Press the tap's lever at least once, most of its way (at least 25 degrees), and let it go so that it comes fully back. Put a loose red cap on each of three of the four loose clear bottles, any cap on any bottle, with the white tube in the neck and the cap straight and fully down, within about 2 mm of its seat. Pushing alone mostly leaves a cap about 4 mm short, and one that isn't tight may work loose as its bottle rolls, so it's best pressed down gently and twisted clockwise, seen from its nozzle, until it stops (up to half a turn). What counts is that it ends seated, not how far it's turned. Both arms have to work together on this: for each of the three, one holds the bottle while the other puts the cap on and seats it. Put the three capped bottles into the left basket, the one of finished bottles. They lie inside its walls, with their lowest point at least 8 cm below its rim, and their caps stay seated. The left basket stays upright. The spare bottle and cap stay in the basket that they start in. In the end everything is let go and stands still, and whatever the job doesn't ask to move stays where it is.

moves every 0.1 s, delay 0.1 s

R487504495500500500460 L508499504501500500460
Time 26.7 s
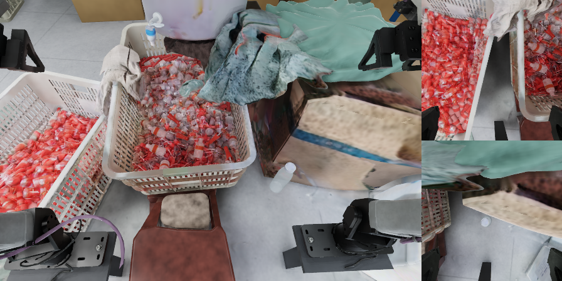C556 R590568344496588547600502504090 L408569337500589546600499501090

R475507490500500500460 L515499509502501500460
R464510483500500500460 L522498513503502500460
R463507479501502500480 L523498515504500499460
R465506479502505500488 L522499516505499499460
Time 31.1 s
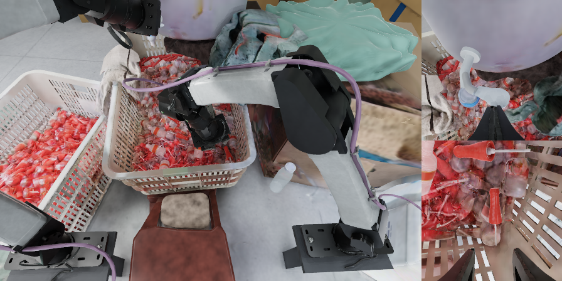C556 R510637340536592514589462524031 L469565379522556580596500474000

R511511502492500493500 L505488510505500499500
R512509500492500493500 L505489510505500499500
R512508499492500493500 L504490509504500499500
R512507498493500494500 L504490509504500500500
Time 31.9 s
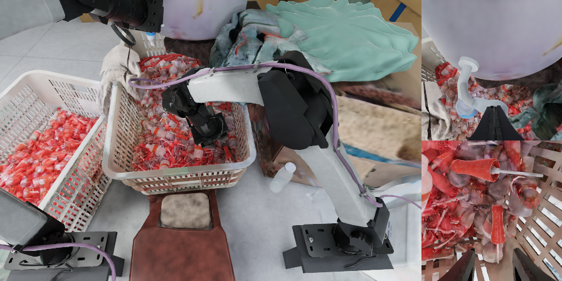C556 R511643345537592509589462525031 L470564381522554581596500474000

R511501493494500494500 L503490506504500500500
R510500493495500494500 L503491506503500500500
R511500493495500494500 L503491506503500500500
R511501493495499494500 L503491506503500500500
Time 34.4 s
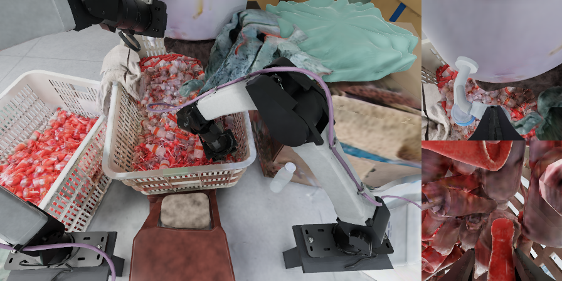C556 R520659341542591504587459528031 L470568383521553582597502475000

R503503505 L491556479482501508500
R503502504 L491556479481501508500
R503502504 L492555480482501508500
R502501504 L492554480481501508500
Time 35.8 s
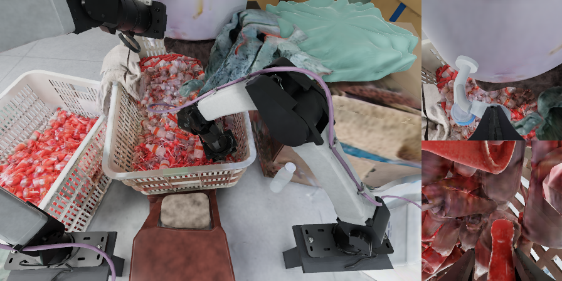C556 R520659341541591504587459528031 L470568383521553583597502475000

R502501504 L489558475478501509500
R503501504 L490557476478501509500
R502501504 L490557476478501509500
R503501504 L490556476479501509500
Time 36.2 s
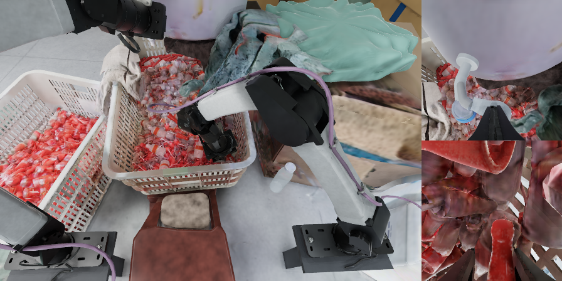C556 R520659341541591504587459528031 L470568382520553582597502475000

R502500504 L490556476479501509500
R502501504 L490556477479501509500
R502501504 L490556477479501509500
R503501504502500500469 L493541480485501506500
R502501504502500500469 L495526484491501503500
R504500504502500499476 L497518486494501502500
R505502503502500498477 L496506479496501500500
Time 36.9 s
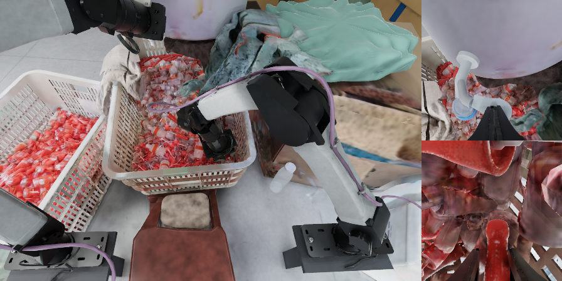C556 R520659341540592505588460528023 L469569382520554582597502475000

R505502503502500498478 L495492473499501499500
R505502503502500498478 L494482469502501497500
R499493502501500499482 L494484475502500498540
R493481501501500499482 L494491484501499498540
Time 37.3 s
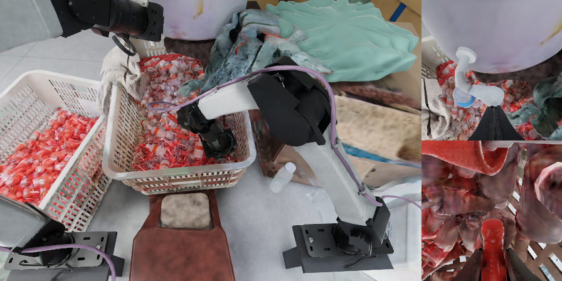C556 R520658341540591505588460527018 L469563376523550583596502473013

R481474502505495501482 L495503491498499500536
R470470503508491504490 L495509493496499500511
R464467502512487508490 L492515481496499500506
R457463501514483513490 L488521469496499500500
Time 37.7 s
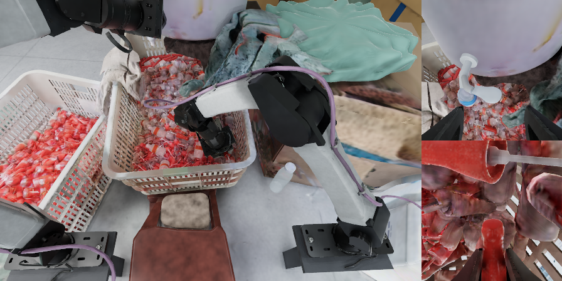C556 R516655342540591510586459530018 L469563375522550584596502473049

R460462503515484517490 L488528462495500499500
R465465504515487517490 L490526463495500497500
R469470505514489517490 L493526467494500495500
R474478505511492513490 L496519478495500496500
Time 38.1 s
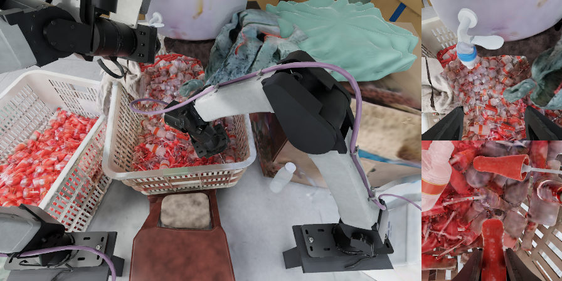C556 R509648342526593526587466536018 L465573363522556580596501473049

R475478503510493514490 L501523480493502495500
R474476502511494517490 L504528480491503494500
R475473500511494519490 L505538474487504493500
R475474502510495517490 L505529479490503494500
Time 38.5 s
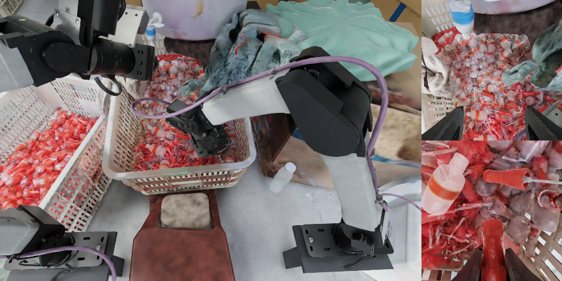C556 R508646341517593533588471538018 L464582358523562575596498472049

R473473503510496518490 L508529481490504493500
R474475502510497519490 L510532481490504493500
R477475499510497521490 L511539479489504493500
R477475500508497518490 L510530483492503494500
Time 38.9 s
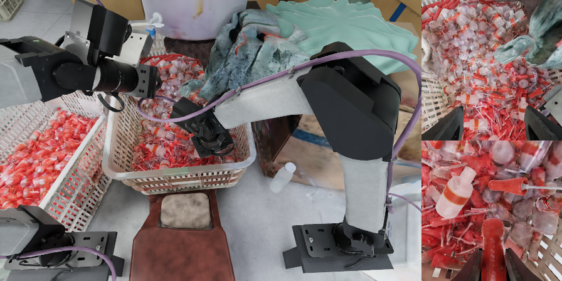C556 R507643341506592540590478537018 L466593353527569567595492470049

R475473501508497520490 L512529486492503493500
R474473501508498522490 L515532488492503493500
R478474498507499524490 L517542487491504493500
R477475499506499521490 L514536488491503495500
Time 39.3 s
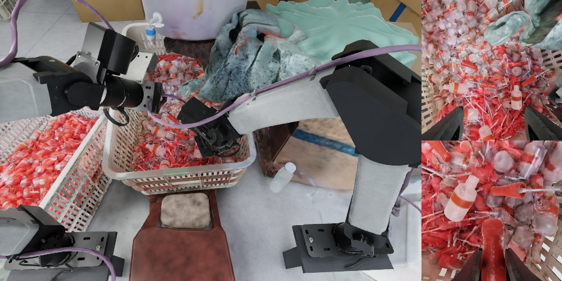C556 R506640341496589545592486537018 L469602349531572562594487468049

R476474501506499522490 L514535490492503495500
R477474501506500524490 L517533493493503494500
R481473500506501526490 L520541492492503493500
R480474502505501523490 L515535491492503495500
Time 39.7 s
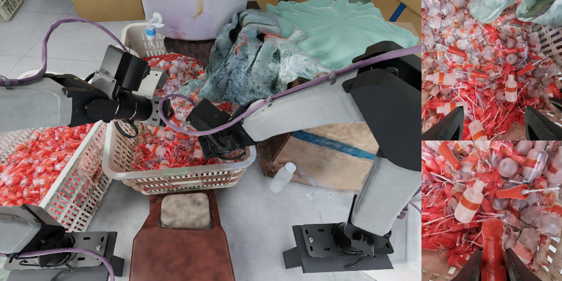C556 R507638340485586549593496536018 L473614347534576555593483466049

R478472504505502524490 L516533492493503494500
R478471504505502525490 L519532495494503493500
R482471501505503526490 L522540494493503493500
R482472502505502523490 L516534492493502495500
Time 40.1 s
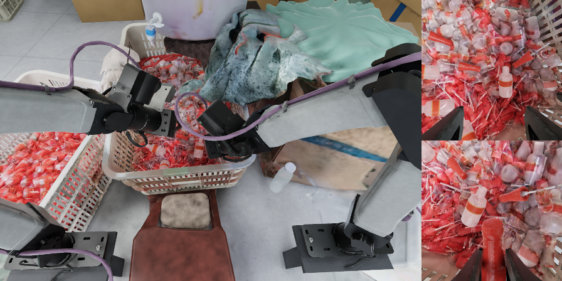C556 R507636340476582552594508532018 L477625346538578550591478465049

R481471503505502524490 L517531494495502495500
R481470504505502525490 L520530497497501494500
R484470503505503526490 L522538496496502495500
R482470503504502523490 L516533494495501496500
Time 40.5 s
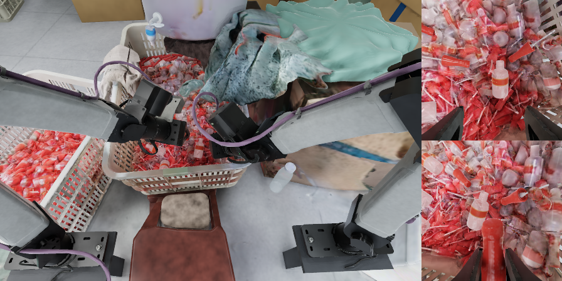C556 R509635340468577556594519528018 L483635346540579546590475464049

R481470503504502523490 L514527496497500496500
R481470504504501523490 L514521498499499496500
R484471503504501522490 L514522498499500497500
R484471503504501521490 L511521497498499498500
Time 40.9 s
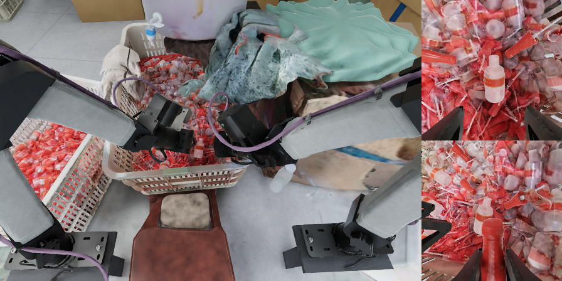C556 R510633340462572558592530524018 L488643345542579544589473463049

R482471502505500520490 L509516500498499498500
R482471502505500518490 L508511501
R482473502504499515490 L506507502
R484472503504499515490 L503503501
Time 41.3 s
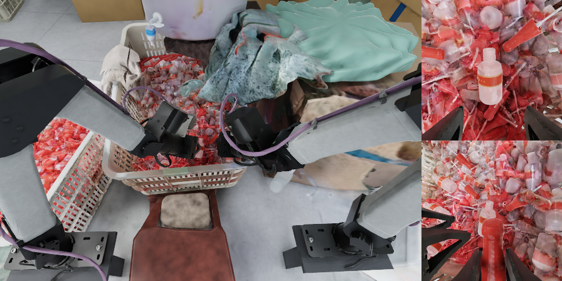C556 R510632340458568560591537521018 L490648344543579543589472463049

R487471503504499515490 L501502501
R489471502503499515490
R490471501503499514490 L500502500
R488472501504498514490 L500503499
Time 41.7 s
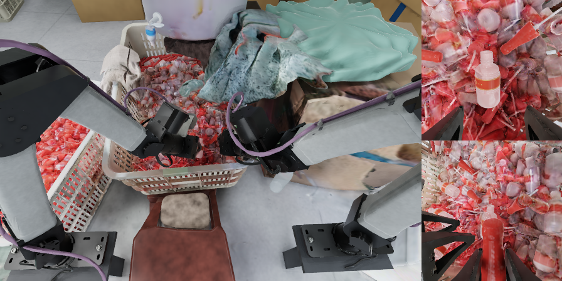C556 R511630341456566562589541519018 L490648345543579544589472463049

R487475501504497513490 L499503499
R485477501503497511490 L499503499
R484477501503497510490
R483477500503497510490
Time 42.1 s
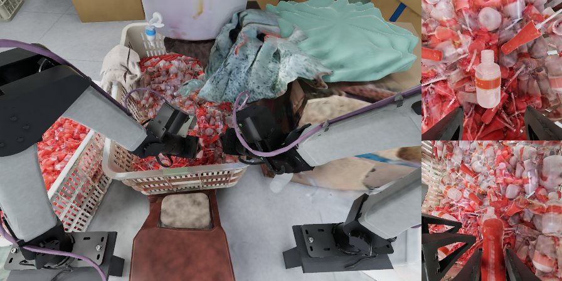C556 R512629341455565562588543519018 L490648345543579543589471464049

R483477501503497510490
R483477501504497510490
R485479501504497509490
R488484501503498506490
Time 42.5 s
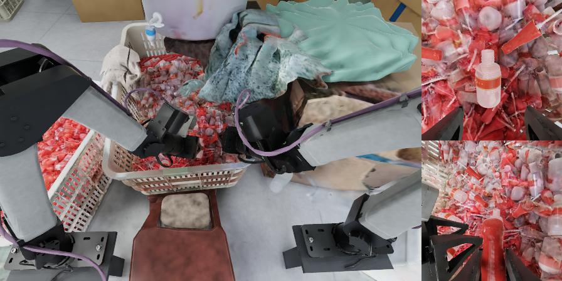C556 R510626342451561563586547521018 L490648345543579543589471464049

R492491500501498504490
R495496500
R497497501
R498498501
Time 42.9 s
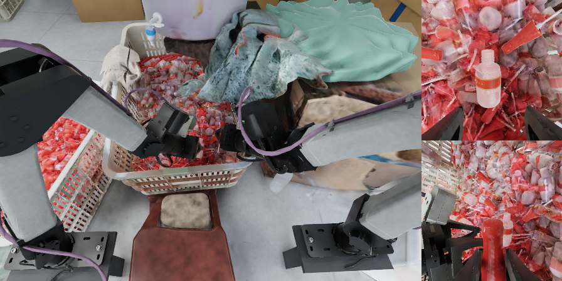C556 R509624341448559562584550522018 L490648345543579543589471464049

R499498501
hold
hold
hold
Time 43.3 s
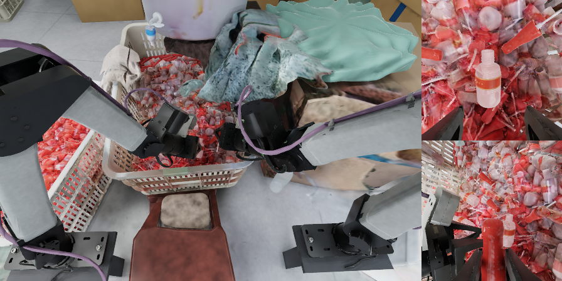C556 R508623342448558562583550523018 L490648345543579543589471464049

hold
L504512504501500500500
L507521508502500500500
L508521508
L509516509503500498500
L511509512505500497500
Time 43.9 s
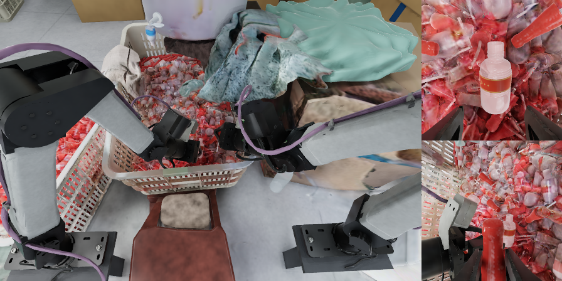C556 R508623342448558562583551523018 L491657345542581541589472465049

L512508513505500497500
L509508510504499498500
L507505507503499499500
L506503506503500499500
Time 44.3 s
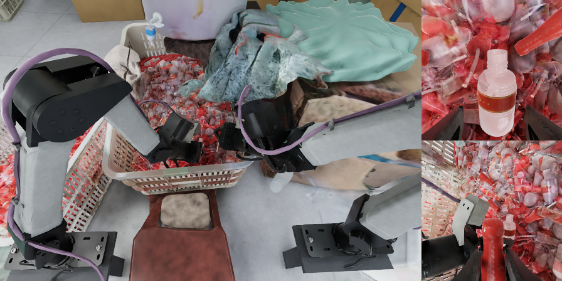C556 R508623342448558562583551523018 L493661348543579543589471464049

L506503506503500499500
L505505505
L504506505
L504506504
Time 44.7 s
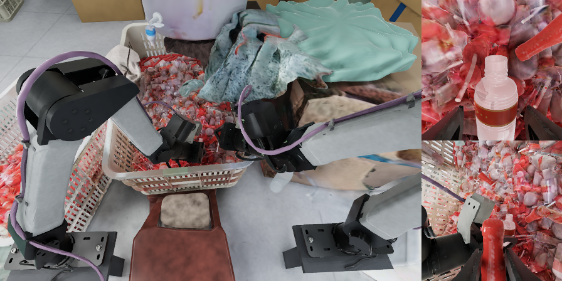C556 R508623342448558562583550523018 L494663349543579544589471464049

L503503504
L503500503
L502498502
L502498502
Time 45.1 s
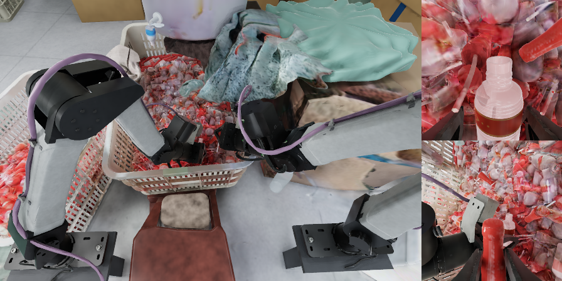C556 R508623342448558562583550523018 L495664350544579544589471464049

L501498502
L501498501
hold
hold
hold
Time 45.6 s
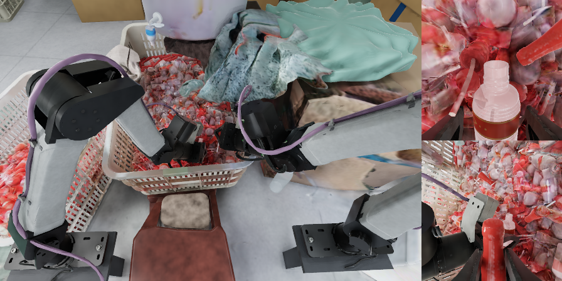C556 R508623342448558562583550523018 L496663350544578545589471464049

hold
hold
hold
L499501499499500500460
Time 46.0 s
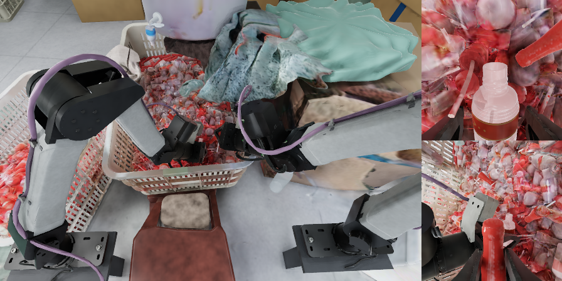C556 R508623342448558562583550523018 L496663350544578545589471464049

L500501499499500500460
L499501499499500500468
L499501499499500500471
L499501499499500500471
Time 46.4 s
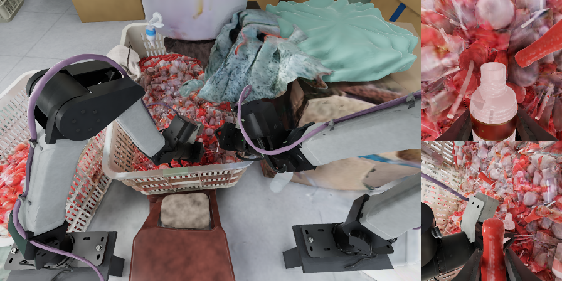C556 R508623342448558562583550523018 L496663350544578545589471464029

L499501499499500500471
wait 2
L496489495
L492478490
L485465488500505499490
L481456489501510498490
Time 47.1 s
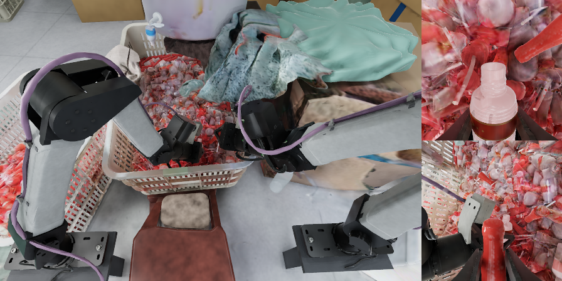C556 R508623342448558562583550523018 L493660348544578544589471464029

L485461495502511497490
R495493499501501503490 L484462493503514496490
R490486499501501506490 L484464486502517496490
R487482498501501508490 L483466482502518497490
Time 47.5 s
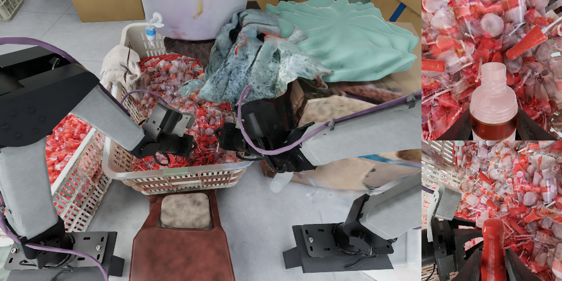C556 R508622341448558563583551522018 L487648346550576541584469455029

R480473498504501513490 L480459479503521495490
R476467498506501518490 L477456473504524494490
R472467498509502520490 L474460466504524495490
R471468501510502520490 L477465463504524495490
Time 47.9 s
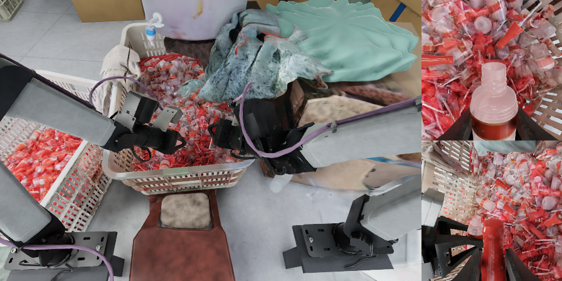C556 R501615340441548565576561525018 L478635342560572536574467442029

R475474502510502518490 L483475464503523496490
R475481503510503516490 L481480461502522496490
R473483502511503516490 L479482459503522496490
R472483501511502516490 L480483460503521495490
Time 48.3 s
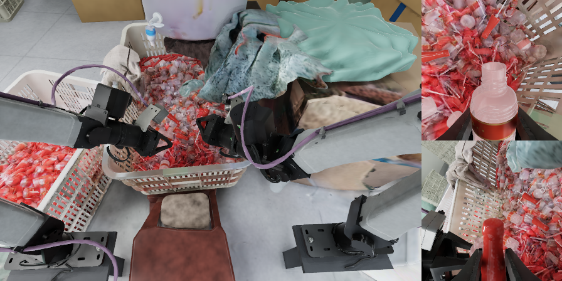C556 R493609340436532569566569530018 L470628334567569528563468429029

R471482502512502516490 L484486464503519495490
R473482503512503516490 L489490468503517495490
R474484503511503515490 L491493471502514496490
R479486501510502513490 L493493475502512496490
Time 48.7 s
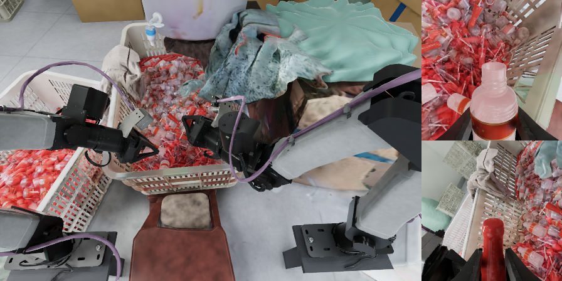C556 R484606340433517573557574536018 L464626327572566521552469421029

R484489501508502510490 L497493482502509496490
R487492501507501507490 L501494486501507496490
R489496500506501505490 L503495489501505496490
R490500499505501503490 L503495492501504496490
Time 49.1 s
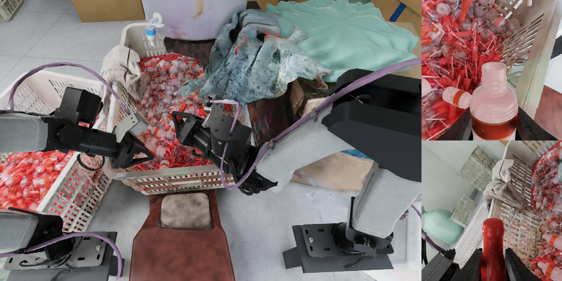C556 R479602341434506575551577539018 L463625324573566518548469418029

R490503498504500502490 L502494493501503496490
R490504498504500501490 L502493495501503496490
R492505498504500500490 L502494496500502497490
R495506498503500499490 L502497497
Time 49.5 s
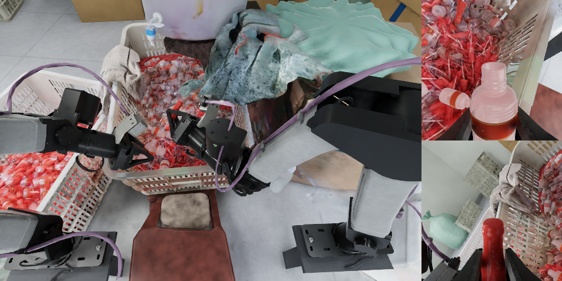C556 R477601341434501575548577541018 L463624322575564517545469417029

R497507497 L501499498
R498508498
R498508498
R498509498
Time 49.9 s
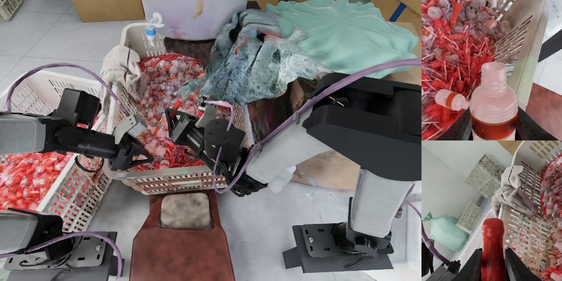C556 R476600341435500576548577542018 L464624322576563516544468417029

R498509497
R499508497
R499505498
hold
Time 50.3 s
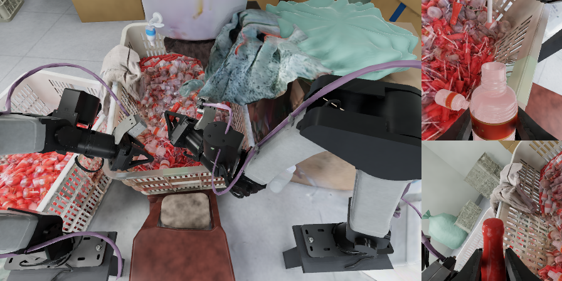C556 R476602340434501575549576543018 L464624322576563516544468417029

hold
hold
hold
hold
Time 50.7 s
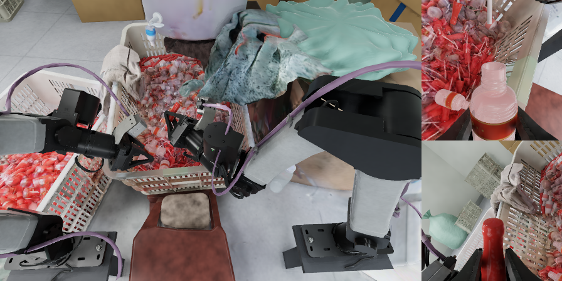C556 R476602341434500575549575543018 L464624322576563516544468417029

R500500499501499498490 L501499502
R499499499502499497490 L502497503
R498497498502498496490 L503495505
R497496498503498495490 L505493506
R497496498502498496490 L505493507
R498495498501499497490 L505492508
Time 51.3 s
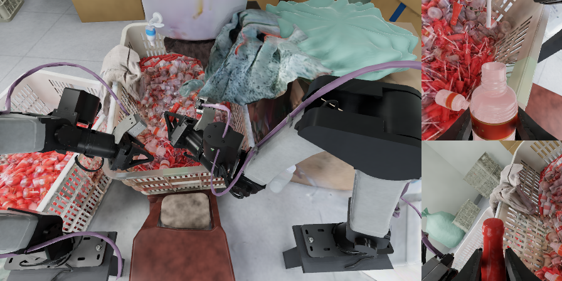C556 R476603340434501575552572545018 L464623322576563516544468417029

R498494498 L506492508
R498493498 L505493507
R498492499 L504495506
R498491499 L502498504
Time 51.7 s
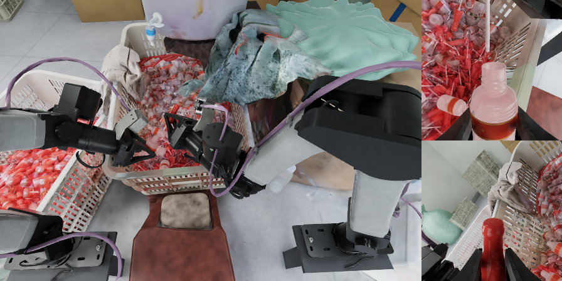C556 R476604340434503575554571545018 L465621324576562516544468416029

R498491499 L502499503
R498491499 L502499503
R499494500 L502499504
R499499500 L501499504
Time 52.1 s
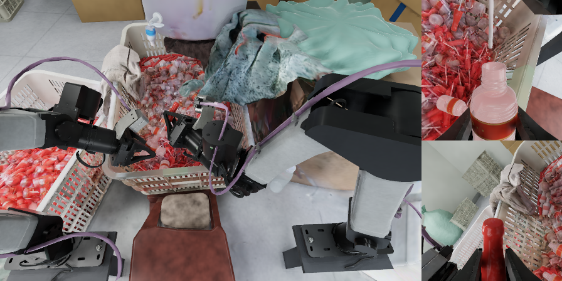C556 R475601340434502575553572545018 L465621324576563516544468416029

L500500503
hold
L500503499
hold
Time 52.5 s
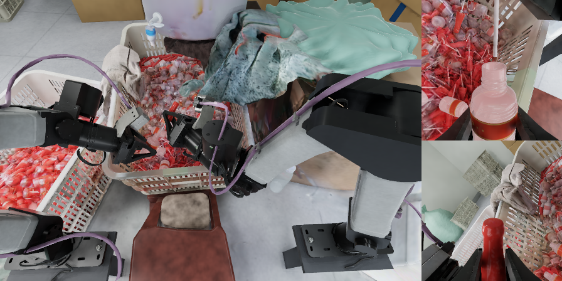C556 R475601340433502575553572546018 L466621325576563517545468417029

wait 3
L501499500
L503498501
L504496502
L504494504
